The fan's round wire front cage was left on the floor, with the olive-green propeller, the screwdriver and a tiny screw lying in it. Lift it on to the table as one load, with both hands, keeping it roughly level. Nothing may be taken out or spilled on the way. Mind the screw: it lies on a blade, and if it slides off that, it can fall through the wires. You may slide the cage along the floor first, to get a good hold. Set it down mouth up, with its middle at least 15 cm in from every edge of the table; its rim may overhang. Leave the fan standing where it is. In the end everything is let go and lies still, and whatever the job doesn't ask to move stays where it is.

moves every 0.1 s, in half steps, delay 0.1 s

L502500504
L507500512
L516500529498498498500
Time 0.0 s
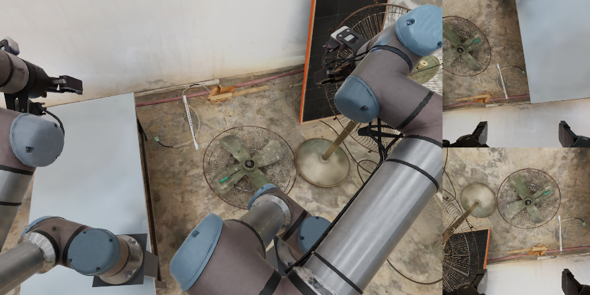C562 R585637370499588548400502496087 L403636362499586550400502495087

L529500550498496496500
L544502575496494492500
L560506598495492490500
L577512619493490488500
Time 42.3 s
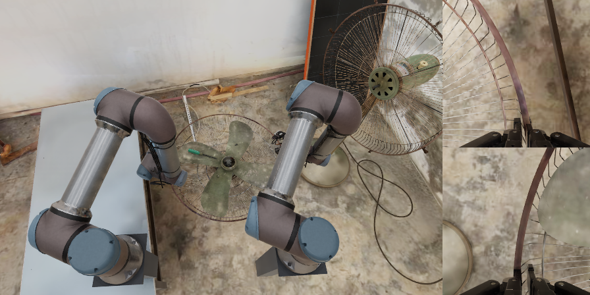C562 R599837415499600500401499488010 L435837392501600501400501498007

R486454495 L480454493
R486454495 L480454493
R486456495 L482456493
R482458493 L478458493
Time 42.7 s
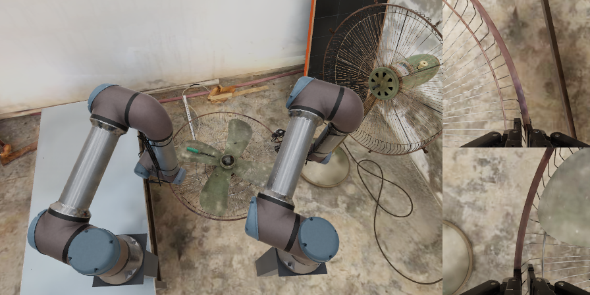C562 R597831415499600500401499488010 L433832391501600501400501498007

R480458493 L474458492
R476460493 L472460492
R474460492 L471460490
R474460492 L469460490
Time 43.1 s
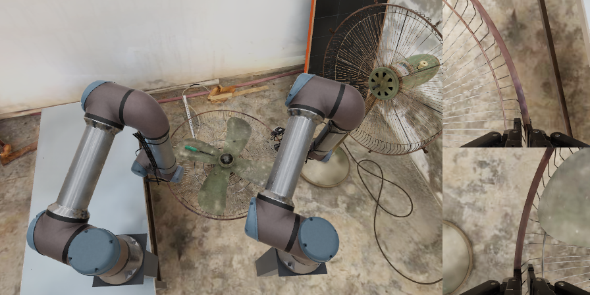C562 R595826415499600500401499488010 L431826391501600501400501498007

R472460492 L469460490
R472460492 L469460490
R474462492 L469462490
R470466492 L467466490
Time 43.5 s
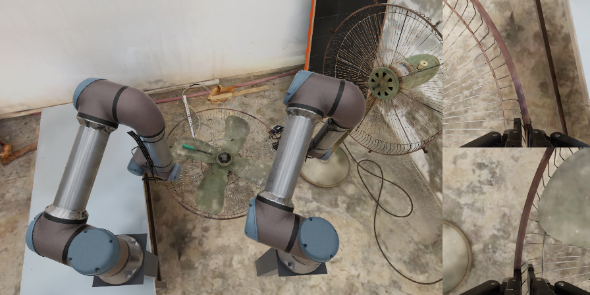C562 R592821414499600500401499488010 L428821390501600501400501498007

R466468492 L463468490
R463472490 L459472490
R461472490 L457472489
R459474490 L455474489
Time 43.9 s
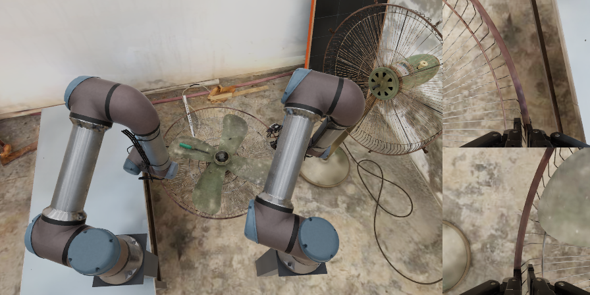C562 R588816413499600500401499488010 L425817390501600501400501498007

R459474490 L455474487
R459474490 L455474487
R461476490 L457476487
R459480490 L455480487
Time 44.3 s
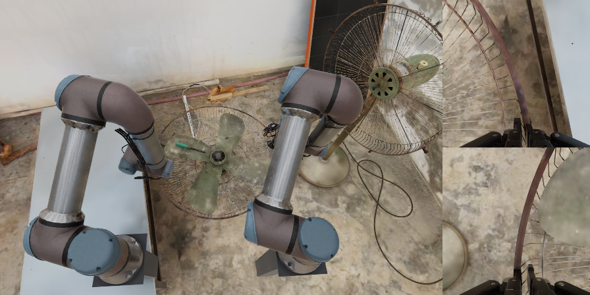C562 R584813413499600500401499488010 L420814389501600501400501498007

R457484489 L453484487
R455486487 L451486487
R455488487 L449488487
R453488487 L449488487
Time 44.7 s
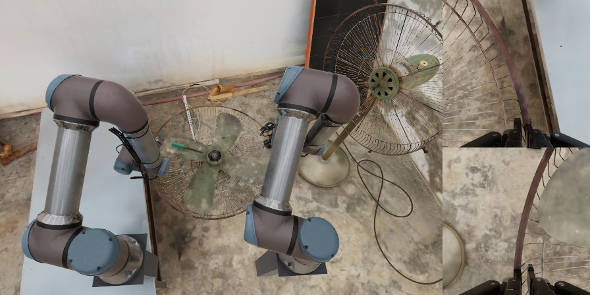C562 R579811412499600500401499488010 L415812388501600501400501498007

R453490489 L447488489
R453490489 L447490489
R455490489 L451490489
R455494489 L451492489
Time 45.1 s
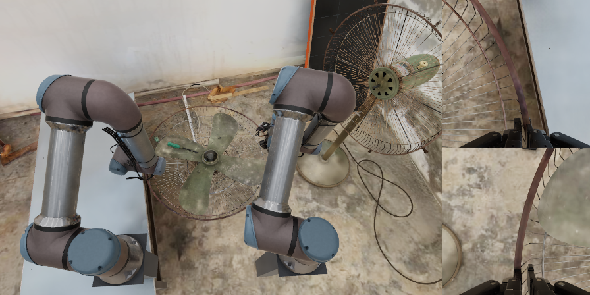C562 R573809411499600500401499488010 L409810387501600501400501498007

R455496489 L449496487
R453498489 L449498487
R453500487 L447498487
R451500487 L447500487
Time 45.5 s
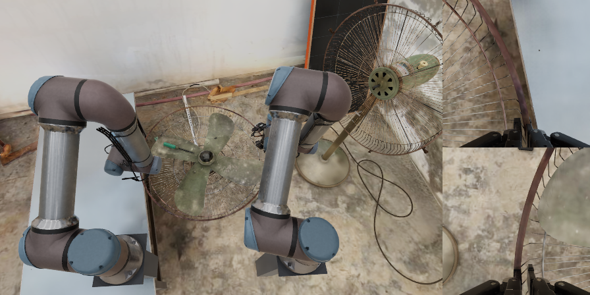C562 R567808410499600500401499488010 L404809386501600501400501498007

R451500487 L447500487
R451500489 L447500487
R453500489 L449500487
R453500489 L449500489
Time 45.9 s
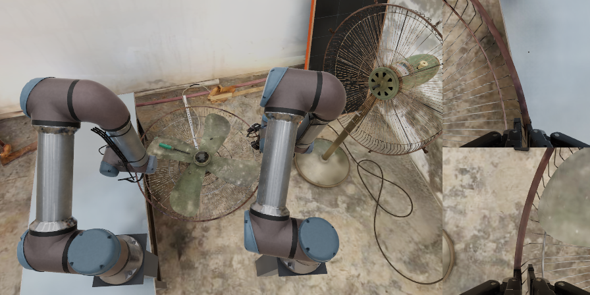C562 R562808408499600500401499488010 L398809385501600501400501498007

R453502489 L449500489
R453502489 L449500489
R453502487 L447500489
R453502487 L447500489
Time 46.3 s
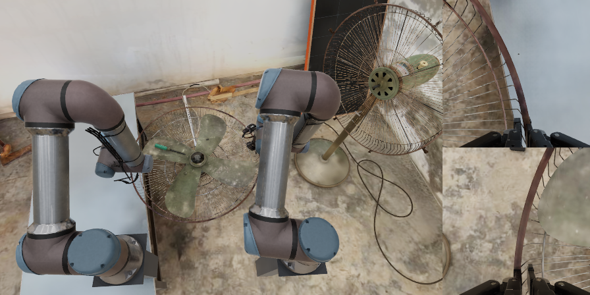C562 R556808408499600500401499488009 L392809384501600501400501498007

R453502487 L447500489
R451502487 L447500489
R455502487 L449500489
R455502487 L449500489
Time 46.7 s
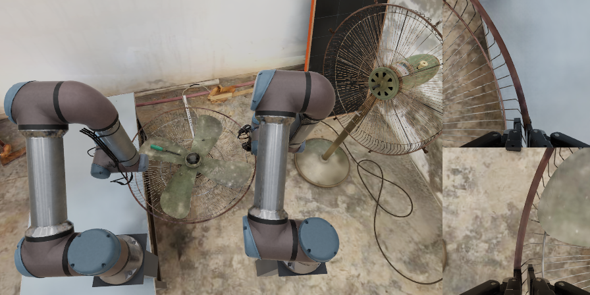C562 R550808406499600500401499488009 L386809383501600501400501498007

R455502487 L449500489
R453502487 L449500489
R453502487 L446500491
R451502487 L446500491
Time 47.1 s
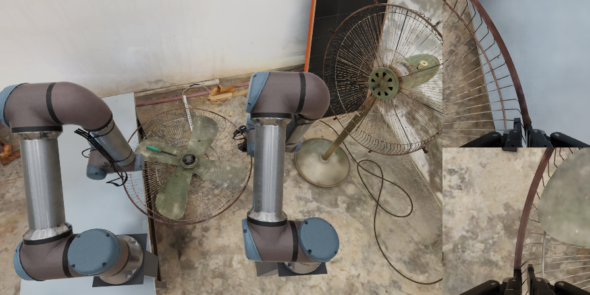C562 R544808405499600500401499488009 L381809381501600501400501498007

R451502489 L446500491
R451502489 L446500491
R455502489 L448500491
R455504487 L449500489
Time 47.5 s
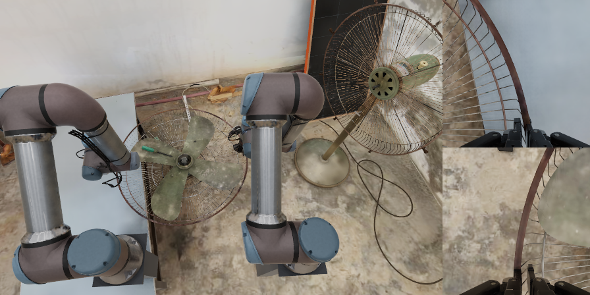C562 R539808404499600500401499488009 L375809380501600501400501498007

R455504487 L449500489
R453504487 L449500489
R453504487 L447500489
R451504487 L447500489
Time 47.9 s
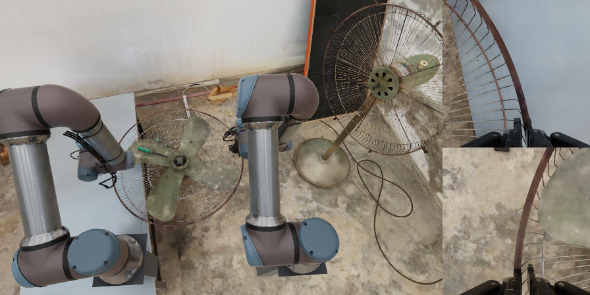C562 R533808403499600500401499488009 L369809379501600501400501498007

R451504485 L447502489
R451504485 L447502489
R455506485 L449502489
R455506485 L449502489
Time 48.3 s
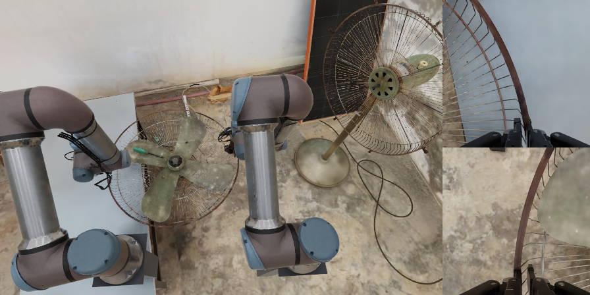C562 R526807402499600501401499488009 L363809378501600501400501498007

R455506485 L449502489
R453506483 L449502489
R453508483 L447502489
R453508483 L447502487
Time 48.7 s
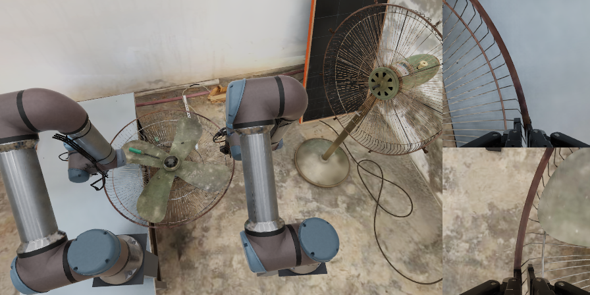C562 R521807402499600501401499488009 L358809378501600501400501498007

R453508483 L447504487
R453508483 L447504487
R455508483 L449504487
R455508483 L449504487
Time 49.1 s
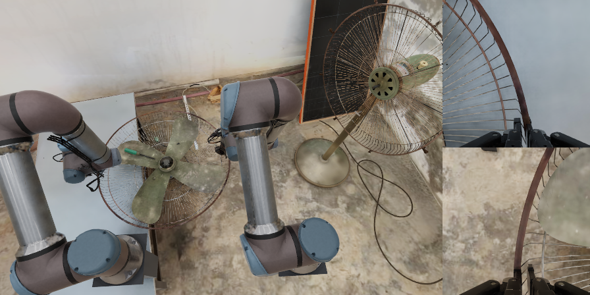C562 R516807401499600501401499488009 L352809377501600501400501498007

R455508483 L449502487
R453508483 L449502489
R453508483 L447502489
R453508481 L447502489
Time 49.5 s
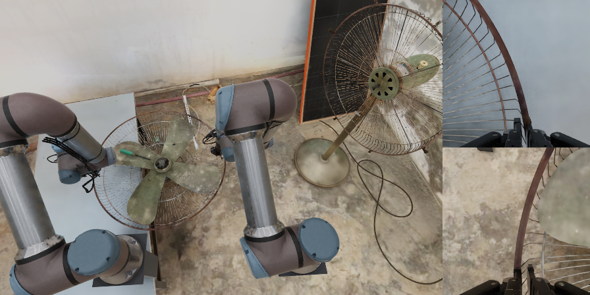C562 R510807400499600501401499488009 L346809375501600501400501498007

R453508481 L447504487
R453508481 L447504487
R455508481 L451504487
R455510483 L451502487
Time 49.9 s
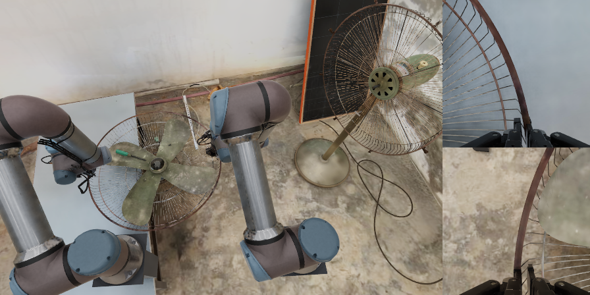C562 R504807399499600501401499488009 L340809374501600501400501498007

R455510483 L451502489
R455510483 L449502489
R453508481 L449502489
R453508481 L449504487
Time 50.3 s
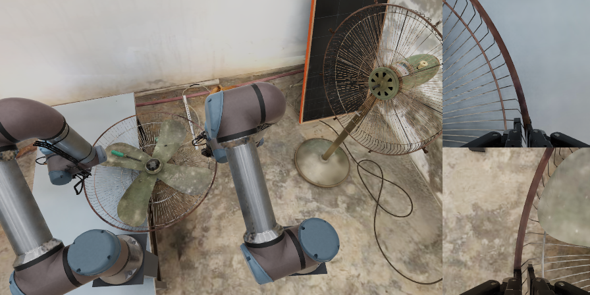C562 R498807398499600501401499488009 L335809373501600501400501498007

R453508481 L449504487
R453508481 L449504487
R455508481 L451502489
R455510481 L451502489
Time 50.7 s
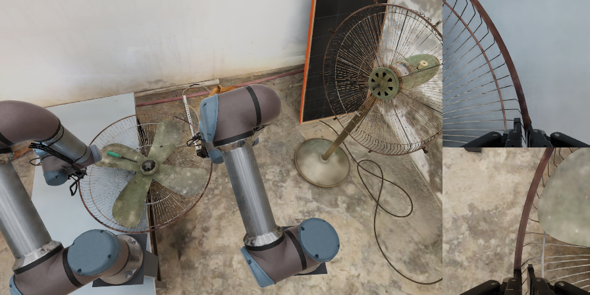C562 R493807397499600501401499488009 L329809372501600501400501498007

R455510481 L451502489
R455510481 L449502489
R455510481 L449502489
R453508481 L449502489
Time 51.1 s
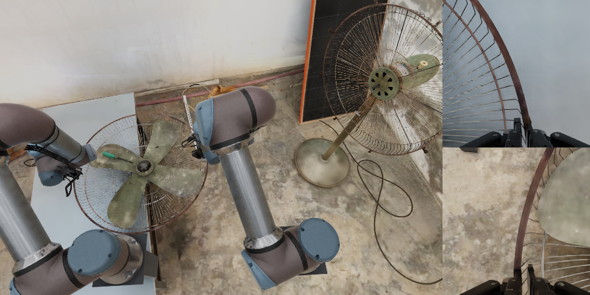C562 R487807396499600501401499488009 L323809371501600501400501498007

R453508481 L449502489
R453508481 L449504489
R455510481 L451504489
R457510481 L451504489
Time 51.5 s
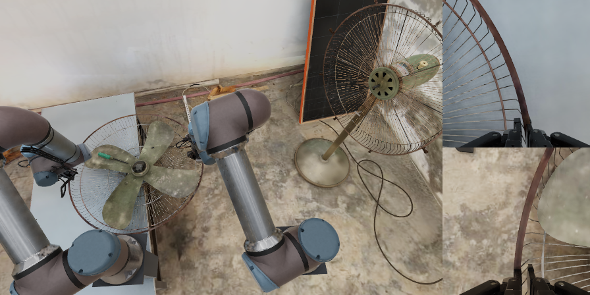C562 R481807394499600501401499488009 L317809370501600501400501498007

R455510481 L451502489
R455510481 L451502487
R455510481 L449502487
R455510481 L449502487
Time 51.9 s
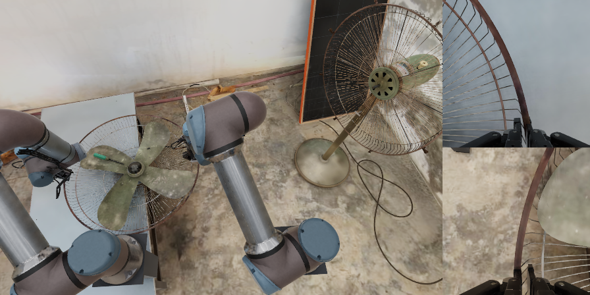C562 R475807393499600501401499488009 L311809369501600501400501498007

R453510481 L449502489
R453510481 L449502489
R457510483 L451502489
R457510481 L451502489
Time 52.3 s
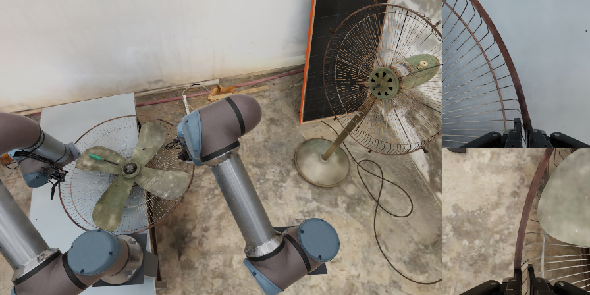C562 R469807392499600501401499488009 L306809368501600501400501498007

R457510481 L451504489
R455510481 L451504489
R455510481 L449504489
R455510481 L449502489
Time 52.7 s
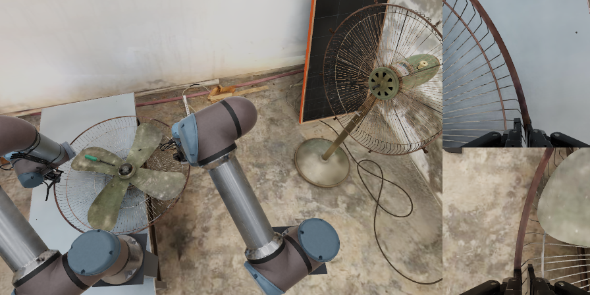C562 R464807391499600501401499488009 L300809367501600501400501498007

R453510481 L449502489
R453510481 L449502489
R457510481 L451502489
R457510481 L451502489
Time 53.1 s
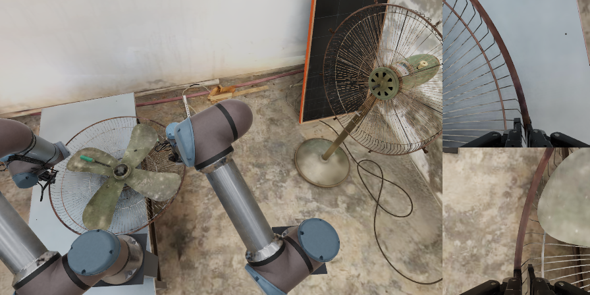C562 R458807390499600501401499488009 L294809366501600501400501498007

R457510481 L451504489
R455510481 L451504489
R455512481 L451504489
R455512481 L449504489
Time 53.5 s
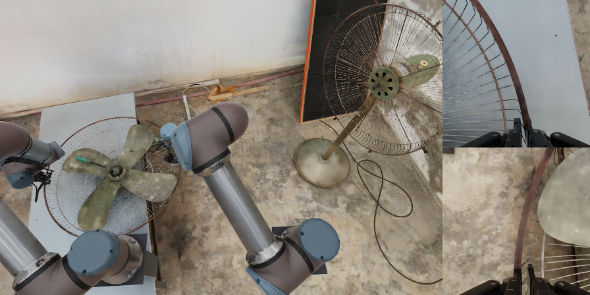C562 R452807389499600501401499489009 L288809365501600500400501498007

R455512481 L449504489
R455512481 L449504489
R457512481 L451504489
R457514481 L453506489
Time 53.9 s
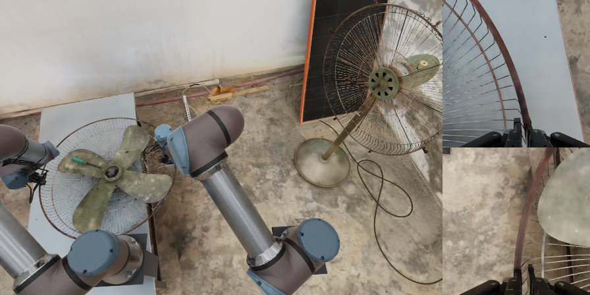C562 R446807388499600501401499489009 L283809364501600500400501498007

R457516481 L453508489
R457518481 L453510489
R459520482 L453512489
R461520482 L455512489
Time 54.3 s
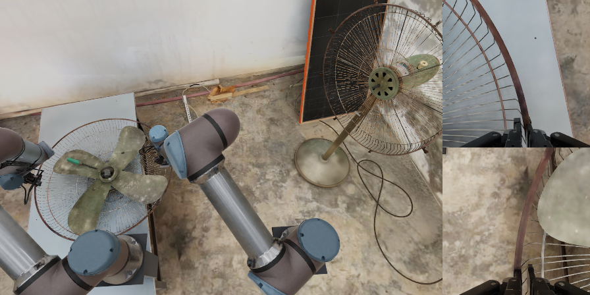C562 R441808387499600501401499489009 L277810363501600500400501498007

R463520482 L459512490
R467520484 L462510492
R471518484 L466510492
R479516485 L474508494
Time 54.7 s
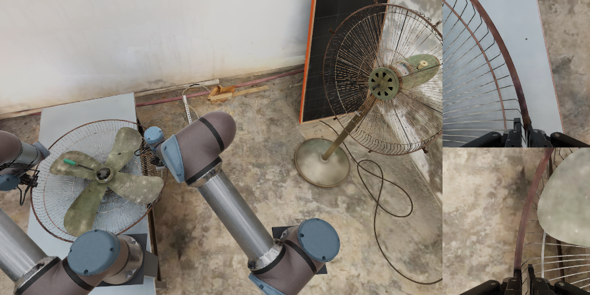C562 R436809386499600501401499489009 L272811362501600500400501498007

R483518487 L478510495
R485520487 L480512495
R487522487 L482514495
R487522487 L482514495
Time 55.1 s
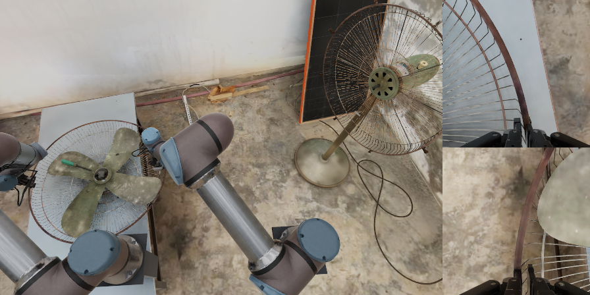C562 R433810386499600501401499489009 L269812362501600500400501498007

R489522487 L484514495
R493522488 L488514495
R497522488 L490514495
R499524488 L494514496
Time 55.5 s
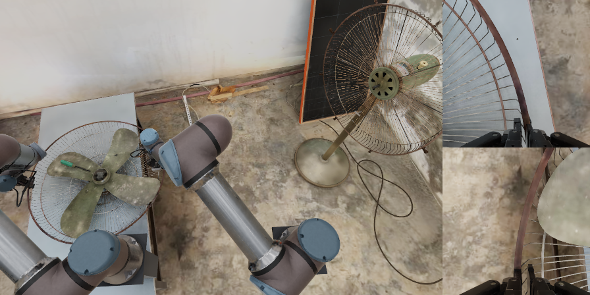C562 R432811386499600501401499489009 L268813361501600500400501498007

R501524488 L494514498
R501522490 L496514498
R501522490 L496514498
R503520490 L496512498
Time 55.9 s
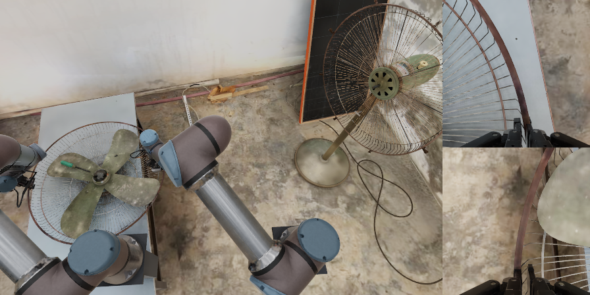C562 R431813385499600501401499489009 L267814361501600500400501498007

R503520490 L496512498
R503520490 L496510500
R501518490 L496510500
R501518490 L496510500
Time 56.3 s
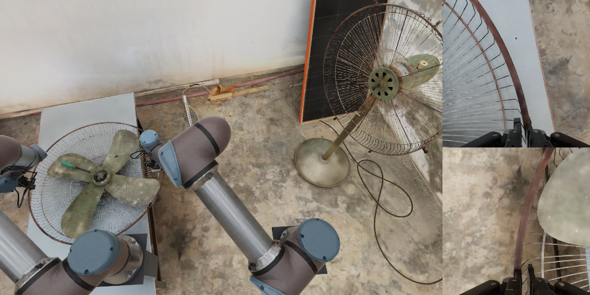C562 R431814385499600500401499489009 L267816361501600500400501498007

R503518490 L496510498
R503518490 L498510498
R503518490 L498510498
R502518492 L498510500
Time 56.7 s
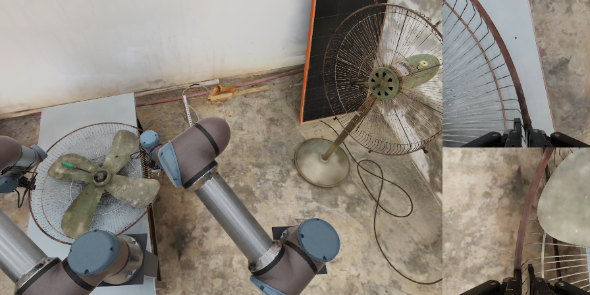C562 R431815385499600500401499489009 L267817361501600500400501498007

R502518492 L498510500
R502516492 L498508500
R502514492 L498506500
R503514490 L498504500
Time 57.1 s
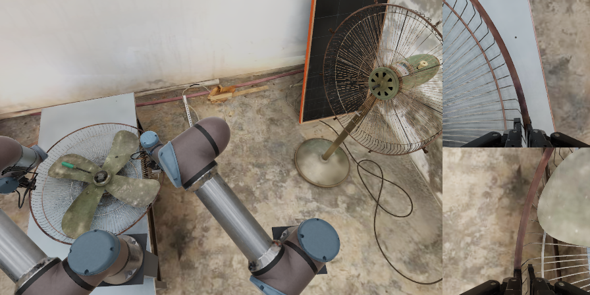C562 R431816385499600500401499489009 L267817361501600500400501498007

R503512490
R503510490
R504508492
R504506494
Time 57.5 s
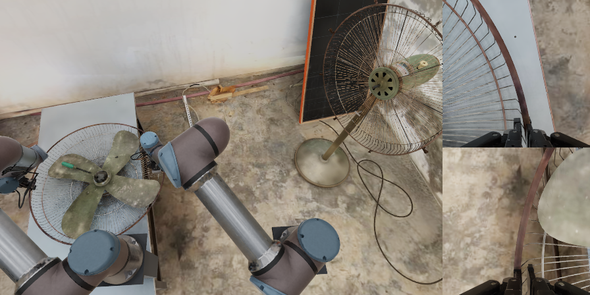C562 R431816385499600500401499489009 L267818361501600500400501498007

R504504496
R504504496
R504504496
R504504498
R504504498 L500502498
R504502498 L500502498
R504502498 L500502496
R504502498 L500504496
R504502498 L500502496
R504502498 L500502496
R504502498 L500502496
R504502498500500498535 L500502496500500500537
R504502498500500498535 L500502496500500500537
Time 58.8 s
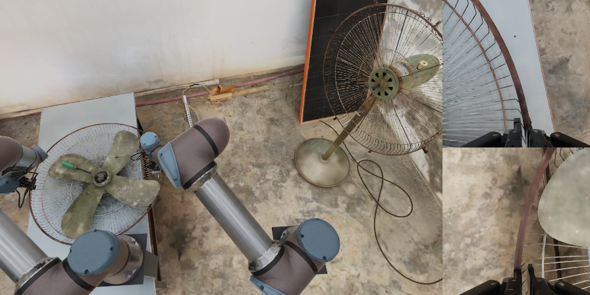C562 R431817384499600500401499488009 L267818361501600501400501498007

R504502498500500498535 L500502496500500500537
R504500498500500498535 L500502496500500500537
R500498498500500500525 L504502498498500500526
R500498498500500500511 L504500498498500500511
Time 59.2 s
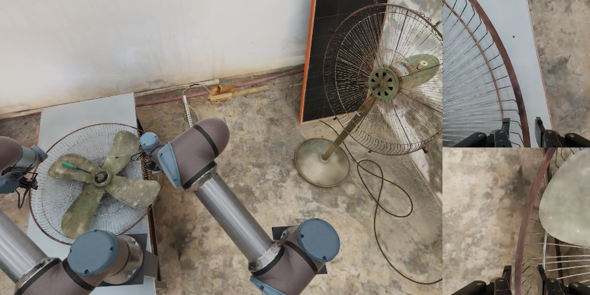C562 R431817384500600500401500488039 L266817361500600501400500498039

R500484498 L504488498
R500472498 L504476500
R500460500 L502462502
R498450502 L500452504
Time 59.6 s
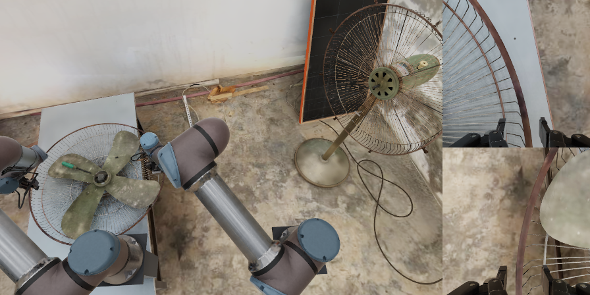C562 R431816384500600500401500488044 L267817360501600500400501498044

R498452502 L500452504
R498450502 L500452502
R498450502 L500450502
R498448502 L500448502
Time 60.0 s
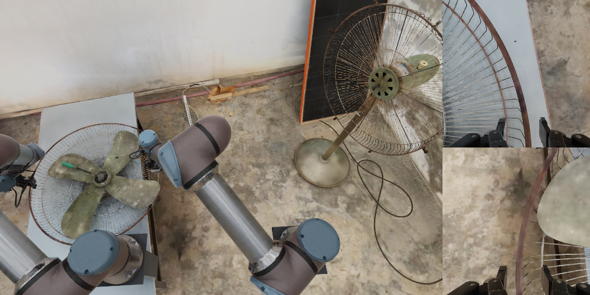C562 R431811384500600500401500488044 L267812360501600500400501498044

R498448502 L498448502
R498446502 L498446504
R498446502 L498446504
R498446502 L498446504
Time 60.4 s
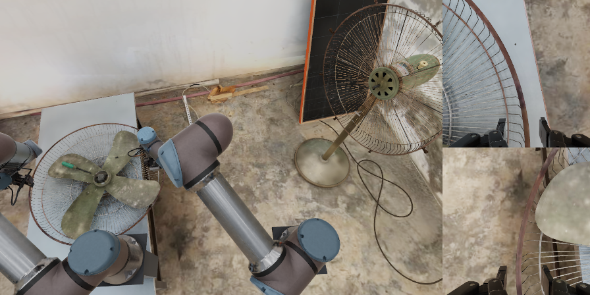C562 R431805384500600500401500488044 L267806360501600500400501498044

R498452502 L500452502
R498462502 L500464502
R498474502 L500476502
R498484502 L498486502
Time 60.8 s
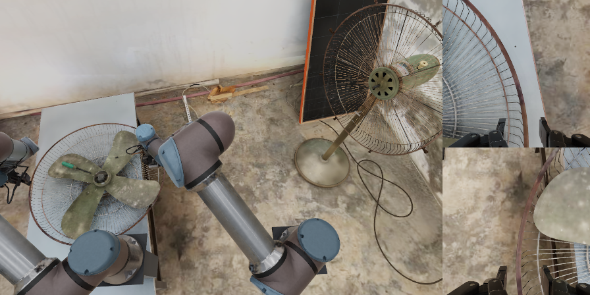C562 R431800384500600500401500488044 L267801360501600500400501498044

R498490502 L498490504
R498492502 L498494504
R498494502 L500498502
R500496502
